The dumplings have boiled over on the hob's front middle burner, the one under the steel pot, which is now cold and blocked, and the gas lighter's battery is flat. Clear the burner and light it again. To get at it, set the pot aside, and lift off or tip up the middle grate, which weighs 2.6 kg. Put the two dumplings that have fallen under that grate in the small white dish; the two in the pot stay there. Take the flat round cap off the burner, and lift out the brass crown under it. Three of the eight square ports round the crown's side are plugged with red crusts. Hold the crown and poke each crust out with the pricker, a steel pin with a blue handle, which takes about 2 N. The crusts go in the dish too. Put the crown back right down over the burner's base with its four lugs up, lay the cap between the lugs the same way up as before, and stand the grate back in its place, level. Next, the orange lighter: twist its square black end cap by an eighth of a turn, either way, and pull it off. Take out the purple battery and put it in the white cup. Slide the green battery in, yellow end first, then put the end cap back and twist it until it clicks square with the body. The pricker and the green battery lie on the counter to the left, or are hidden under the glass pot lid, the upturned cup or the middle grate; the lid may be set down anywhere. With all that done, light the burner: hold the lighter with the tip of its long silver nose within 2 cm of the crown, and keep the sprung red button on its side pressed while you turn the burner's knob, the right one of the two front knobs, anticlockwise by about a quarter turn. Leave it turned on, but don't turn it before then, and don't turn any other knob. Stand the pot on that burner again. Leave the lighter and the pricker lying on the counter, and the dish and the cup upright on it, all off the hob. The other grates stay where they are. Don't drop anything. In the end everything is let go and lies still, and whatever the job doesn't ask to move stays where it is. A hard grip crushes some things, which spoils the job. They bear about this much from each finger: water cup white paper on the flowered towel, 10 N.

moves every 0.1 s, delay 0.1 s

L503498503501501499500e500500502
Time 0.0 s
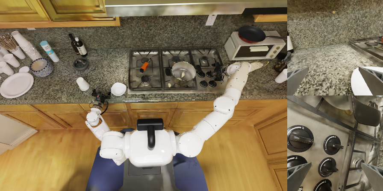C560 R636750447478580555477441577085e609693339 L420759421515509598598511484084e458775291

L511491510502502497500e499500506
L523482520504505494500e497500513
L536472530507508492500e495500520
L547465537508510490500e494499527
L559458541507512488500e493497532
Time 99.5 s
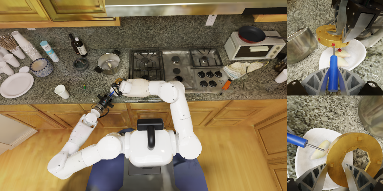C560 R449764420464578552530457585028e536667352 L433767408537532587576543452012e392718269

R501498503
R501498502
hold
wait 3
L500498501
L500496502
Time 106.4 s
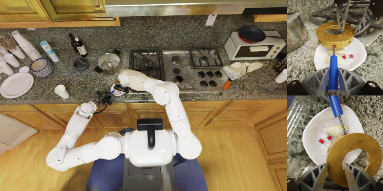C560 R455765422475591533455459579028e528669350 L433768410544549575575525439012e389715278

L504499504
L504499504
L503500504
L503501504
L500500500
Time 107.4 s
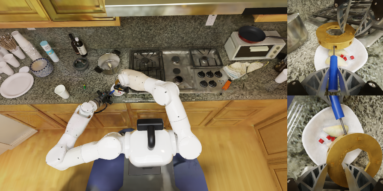C560 R455765422475591533455459579028e528669350 L433768410544550575576525440012e389715278

L498499496
L497499495
L498499495
L498499495
L497499494
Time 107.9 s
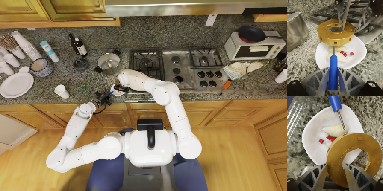C560 R455765422475591533455459579028e528669350 L432768409544549575576525440012e389716276

L497500496
L499499498
hold
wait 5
R506490498 L488496489500499500490
R511481497500502500490 L475492478500497500490
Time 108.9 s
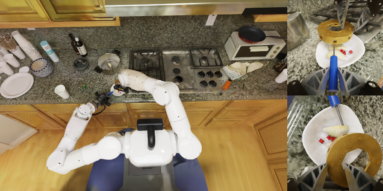C560 R455765421475591533455459579028e531667350 L430767405544549575575525439012e390717274

R530474498499506500490 L463494502497484500490
R548474497498508500490e540475496 L462497529494475499490
R561477498498510500490e548475495 L467499545495475495490
R564479501498511500490 L465505548495477492490
R567482504497511500490 L459513549495478490490
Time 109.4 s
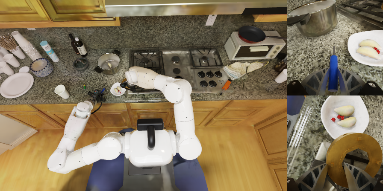C560 R477755419481593532464463586028e544658347 L410766418518554583594515470012e390715279

R566485504497511500490 L458514549496478490490
R567489506497512500490 L460518543496481491490
R566491506497512500490 L466519537497484493490
R566495508497512500490 L477523520498491497490
R565497509497512500490 L490527506498497500490
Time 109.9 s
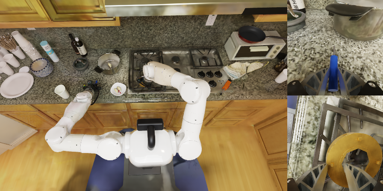C560 R506752421487595529479469593028e560652343 L395772437503554584600498498012e387702301

R564501511497511500490 L496523499e503492514
R563502512497511500490e530507499 L498514499
R563505515497511500490e528511502 L498505500
R564509516497512500490 L498502500
R563513517497512499490
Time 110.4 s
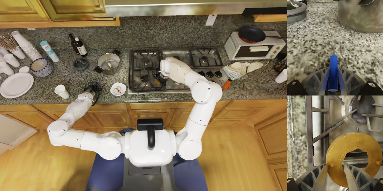C560 R538754426494597525496475597028e573655342 L393779437501555583600498499012e388699308

R560514519497511500490
R559518521497511500490
R559521523497511499490
R551524523497510499490
R545526523498509499490
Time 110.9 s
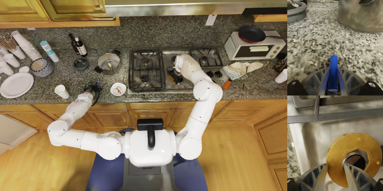C560 R569764438500598520515481597028e578666349 L393779437501556583600498500012e388698308

R528526515499506499490
R514526507499503499490
R504515503
R502505502
R500498502
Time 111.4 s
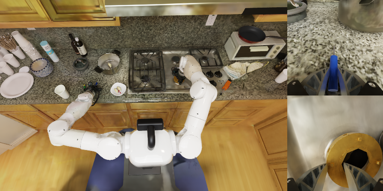C560 R576774441501598518520483596028e578675355 L393780437501556583600498500012e388698308

R500498502
R500498502
R500498502
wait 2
R500501501
R500504501
R500506501
R500507500500499499490
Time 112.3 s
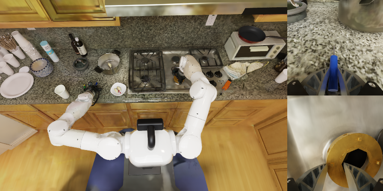C560 R576774442502598518520482596028e578675355 L393780437501556583600498500012e388698308

R500506501
R500507499
R500508499
R500507499
R500507499
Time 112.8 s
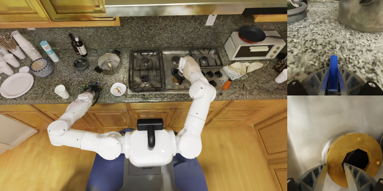C560 R576777442502598519519481596028e578677356 L393780437501556583600498500012e388698308

R500507499
R500505499
R500502499
R499502499
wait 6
R500500500500500500514 L500500500500500500514
R500500500500500500508 L500500500500500500511
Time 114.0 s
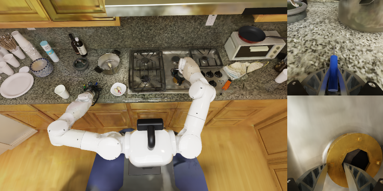C560 R576778442502598518519481596028e578677356 L393780437501556583600498500014e388698308

R500500500500500500506 L500500500500500500508
hold
hold
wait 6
R500488499 L500491498
R500476499 L500481496
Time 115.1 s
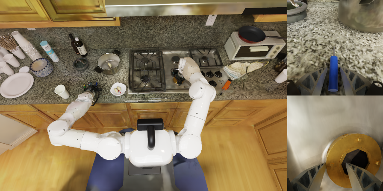C560 R576777442502598518519482596035e578676355 L393779437501556583600499500022e388699306

R498468502502507502540 L501475496
R496469503503513504540 L502474497
R495481511505520508536 L502484498
R497493519507526511517 L502492500
R501502523507529511506
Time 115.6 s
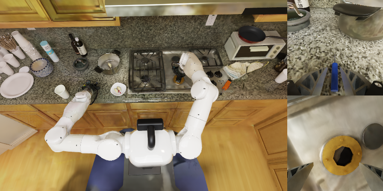C560 R574766445499597524542479588081e579673353 L393771435501556583600499500022e387702300

R502506523506529511500
R502509525507528511500
R503511525507528511500
R504512524506528511500
R505513525506529511500
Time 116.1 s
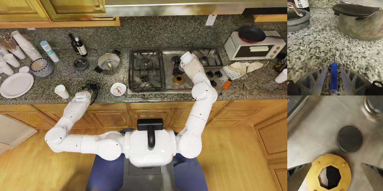C560 R573768459495592538583483553084e581682356 L393771435501556583600498500022e387702300

R505516527506529511500
R505518527505528511500
R503519526504525509500
R501518525504521508500
R498512513502511504500
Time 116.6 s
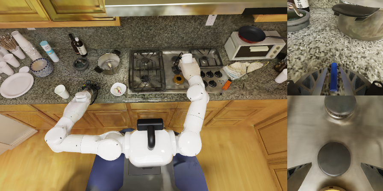C560 R575774473499587549600498506084e578695360 L393771435501556583600498500022e387702300

R497506503500503501500
R497501500
hold
hold
hold
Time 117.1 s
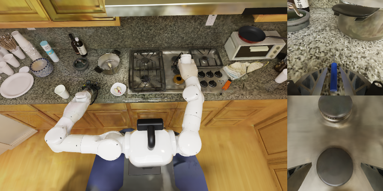C560 R575776475500587550600500499084e573700362 L393771435501556583600498500022e387702300

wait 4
R500503499
R500505499
R500505499
R501505499
R500506499
R501506499
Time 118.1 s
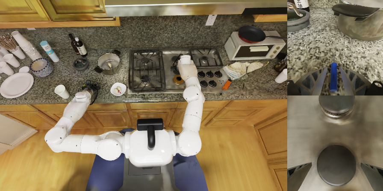C560 R574778475500587550600500500084e574700362 L393770435501556583600498500022e387702300

R500506500
R501506500
R500505501e500499500
R500505501
R500500500
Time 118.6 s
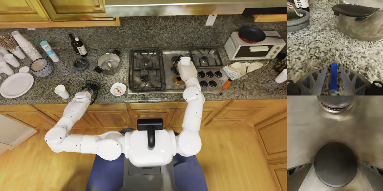C560 R574781474500587550600501499084e574701362 L393770435501556583600498500022e387702300

R500500500
hold
hold
R501500500500500500479
R501500500500500500479
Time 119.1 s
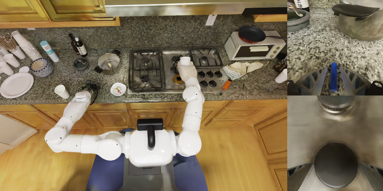C560 R574781475500587550600501499080e574701362 L393770435501556583600498500022e387702300

R501500500500500500487
R501500500500500500494
R500500500500500500494
R500500500500500500494
R500500500500500500504
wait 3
R500489500
R500478500
R501469499501499500500
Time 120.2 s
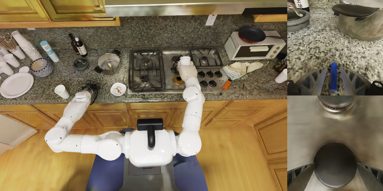C560 R574779474500587549600500500070e576699361 L393770435501556583600498500022e387702300

R502468496501497500500
R502479481501490501500
R504489470501485501500
R508496462500484501500
R510495464501484501500
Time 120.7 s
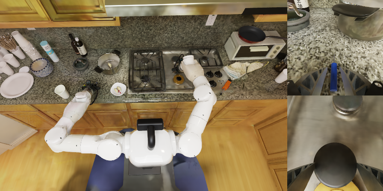C560 R574772465492587548599499517070e587688355 L393770435501556583600498500022e387702300

R506496467501485502500e527480474
R506498470501488502500e521484477
R503500479501493500500
R500503486
R500503493
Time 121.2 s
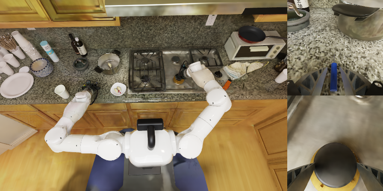C560 R576773450482587546593500537070e599681345 L393770435501556583600498500022e387702300

hold
R500496502
R499496502
R499497502
R499498501
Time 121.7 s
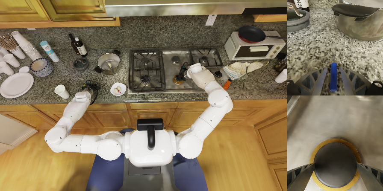C560 R577774449482587546593500536070e601681344 L393770435501556583600498500022e387702300

hold
hold
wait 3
R500502501
R501505501
R501506500
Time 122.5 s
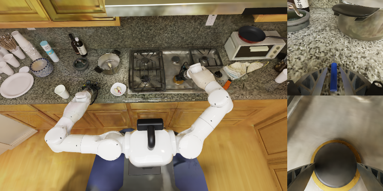C560 R576773450482587547593500536070e601681343 L393770435501556583600498500022e387702300

R500505499
R500505500
R501506499
R501506499
R501505500
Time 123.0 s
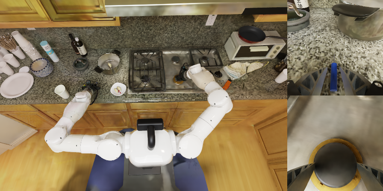C560 R576775450481586547593500536070e601682344 L393770435501556583600498500022e387702300

R501506499
R501504500
R501503500
R501503499
R500503499
R500503499
R500500500
hold
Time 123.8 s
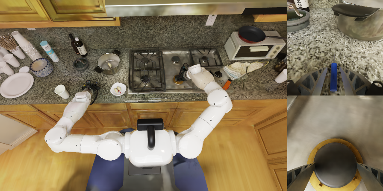C560 R577776450482586547593500536070e600683344 L393770435501556583600498500022e387702300

hold
hold
hold
R500500500500500500514
R500500500500500500513
R500500500500500500509
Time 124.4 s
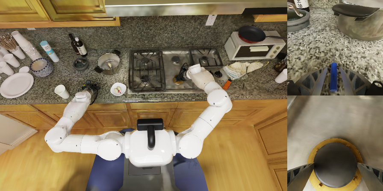C560 R577776450482587547593500536077e600682344 L393770435501556583600498500022e387702300

hold
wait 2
R499486498
R499472496501501500500
R479465503507506502500
R461469507511510503500
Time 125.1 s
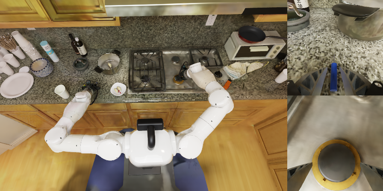C560 R576770450483586549594499534081e601680343 L393770435501556583600498500022e387702300

R442477505511510503500
R438480506512511502500
R432485506511510502460
R430489506509508502460
R430494506507507501460
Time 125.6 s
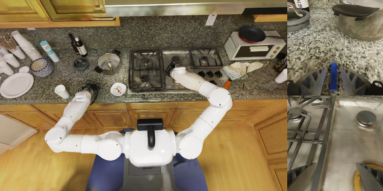C560 R546757455493571570599500511049e594677346 L393770435501556583600498500022e387702300

R429496506507506500472
R428500506505504500484
R429503507504503500494
R440506507503501499500
R449510504501500499500
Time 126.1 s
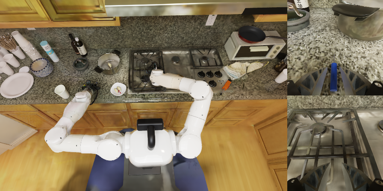C560 R517756459499565576600501501021e576677356 L393770435501556583600498500022e387702300

R472507502
R487503499
hold
hold
hold
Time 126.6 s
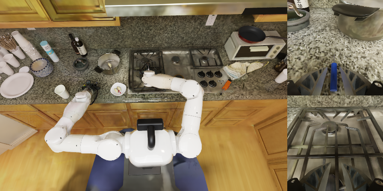C560 R507758459499564577600500502021e566681360 L393770435501556583600498500022e387702300

R501512507
R501524513500499500500
R502530514
R501527513500498500500
R500519512
R501513509
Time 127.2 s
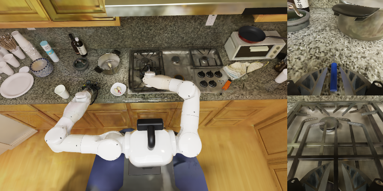C560 R507769465497564577600500503021e563687362 L393770435501556583600498500022e387702300

R499509509
R499509509
R499506508
R499502507
R499500504
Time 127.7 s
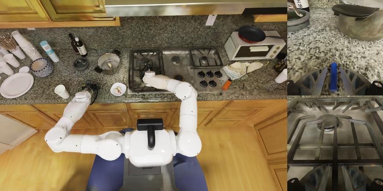C560 R507773469497564577600500503021e560691363 L393770435501556583600498500022e387702300

hold
R500499501500500500479
R500499501500500500479
R500499501500500500491
R500499500500500500492
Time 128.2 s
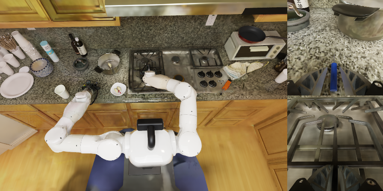C560 R507773470498564577600500503008e560691364 L393770435501556583600498500022e387702300

R500499500500500500492
R500499500501500500492
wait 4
R499496502
R499492503501500501492
R498489504
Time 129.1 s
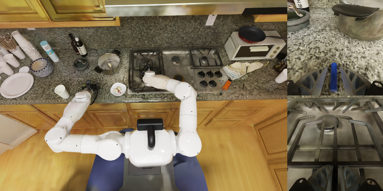C560 R507773470498564577600500504008e560691363 L393770435501556583600498500022e387702300

R498486506503500501492
R497483508504500501492
R497479510504500501492
R498476511505500502492
R497473513505500502492
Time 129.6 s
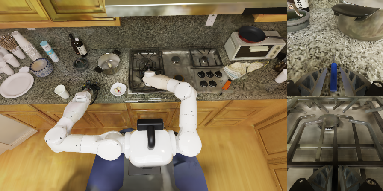C560 R507773469497565576600500504008e560691363 L393770435501556583600498500022e387702300

R498469515506501502492
R499465516507501502492
R499458517507501502492
R499452517507501502492
R500449518507502502492
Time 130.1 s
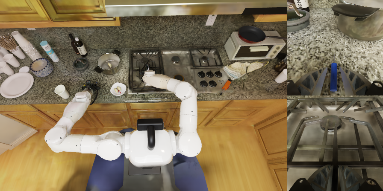C560 R506770469495565576600500506008e560689363 L393770435501556583600498500022e387702300

R502450517507502502492
R502452516507502502492
R503451516507502502492
R502459515507502502492
R501466514507502502492
